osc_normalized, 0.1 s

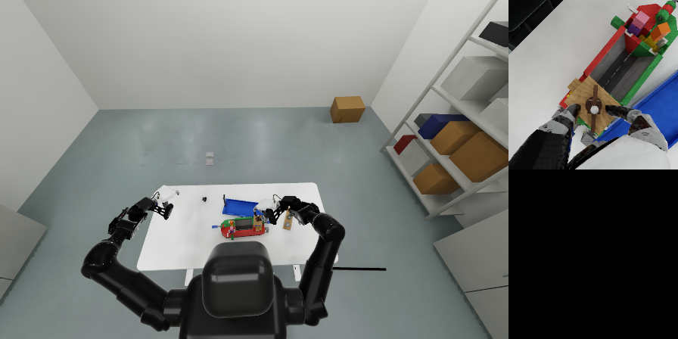R 414 -98 146, -32 36 -87, 73 68 2, 26, tips -1 125 193, 0 171 211, -15 121 160, -37 126 155, -59 132 151. L 511 375 185, 19 -9 -98, 89 -41 21, 72, tips 4 87 198, 5 187 209, 18 115 159, 40 119 155, 62 123 151. Camera -51 -45 1141, 63 -3 -77, -3 -100 2

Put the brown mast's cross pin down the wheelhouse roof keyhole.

[0.000, 0.000, 0.000, 0.000, 0.000, 0.000, 0.29, 0.000, 0.000, 0.000, 0.000, 0.000, 0.000, 0.000, 0.000, 0.000, 0.000, 0.000, 0.000, 0.000, 0.000, 0.000, 0.000, 0.000, 0.000, 0.000, 0.000, 0.000, -0.52, 0.000, 0.000, 0.000, 0.000, 0.000, 0.000, 0.000, 0.000, 0.000, 0.000, 0.000, 0.000, 0.000, 0.000, 0.000]
